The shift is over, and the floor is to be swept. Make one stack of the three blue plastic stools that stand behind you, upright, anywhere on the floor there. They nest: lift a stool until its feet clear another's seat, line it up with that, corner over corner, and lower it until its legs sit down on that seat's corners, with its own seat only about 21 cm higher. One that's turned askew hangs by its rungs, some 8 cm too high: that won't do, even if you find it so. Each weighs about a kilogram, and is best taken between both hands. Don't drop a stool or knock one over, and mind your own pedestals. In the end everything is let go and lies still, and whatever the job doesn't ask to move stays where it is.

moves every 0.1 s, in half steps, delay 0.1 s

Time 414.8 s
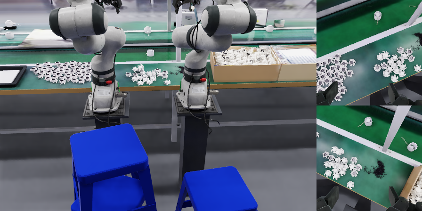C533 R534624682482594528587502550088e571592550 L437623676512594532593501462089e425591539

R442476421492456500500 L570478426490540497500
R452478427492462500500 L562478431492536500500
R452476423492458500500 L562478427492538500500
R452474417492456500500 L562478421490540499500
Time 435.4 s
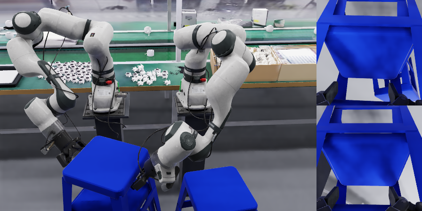C533 R477743481444580522462499407089e577623541 L418744505558577474538503593089e349620603

R471502511 L574480468493498486500
R474500509 L574476468493500484500
R474498509 L574474468491500484500
R474496509 L574472468491500484500
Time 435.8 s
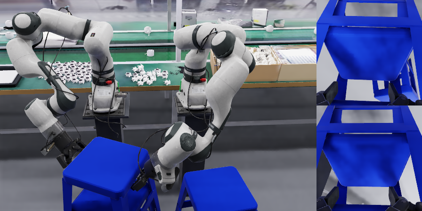C533 R477744481444580522462499407089e577624541 L418745505558577475537503593089e349620601

R474496507 L574470468491500484500
R474496509 L574470468491500484500
R474496507 L574470468491500484500
R474496509 L574470468491500484500
R490498499500502498500 L555478473493500488500
R507502490498502496500 L539484476495502490500
R527498483497500488500 L513490491500502500500
R547496478495500482500 L486494505504502508500
R549496479495498480500 L482496509505502510500
R561488475493498476500 L465492520509502516500
R569482476491498474500 L455488528511500521500
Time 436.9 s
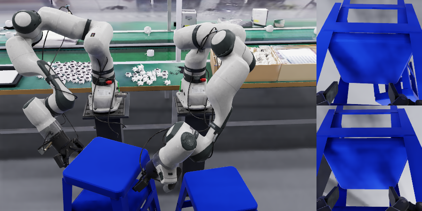C533 R480744479446582521463499407089e577622541 L413746506555580475538503593089e350617601

R557484483493500478500 L475486525509498516500
R544442492495500482500 L499442522508498508500
R530402502499500486500 L519400519506498502500
R526364509501498488500 L531360516506498498500e535402566
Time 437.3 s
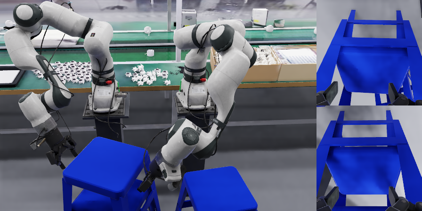C533 R484740476451585517462497407089e577616542 L404743507547585476538505592089e352608603

R527338515503498488500 L531336522506498496500e544394586
R558348533505494490500 L551348525510490501500
R588368547507490490500 L573368526512482505500
R611416560508486492500 L595416519514476507500
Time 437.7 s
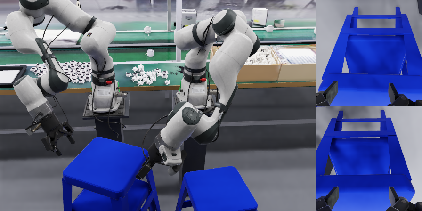C533 R485719474451586514464495407089e580603547 L405721506547585476539504592089e357595610

R623456564510484495500 L608452510514476509500
R609484564510484497500 L600478503514478507500
R599494559508484498500 L600488497514480507500
R589494553504484500500 L600492493514480507500
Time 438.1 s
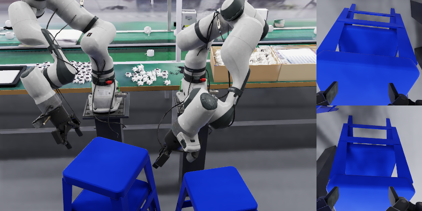C533 R501712480451586513471498404089e588593557 L416714506545588485528503596089e362586606

R580490544502484500500 L592492493514482507500
R584488544502484500500 L593492489514482509500
R588488545502484500500 L593490485513482511500
R584488540500484500500 L587490484511482511500
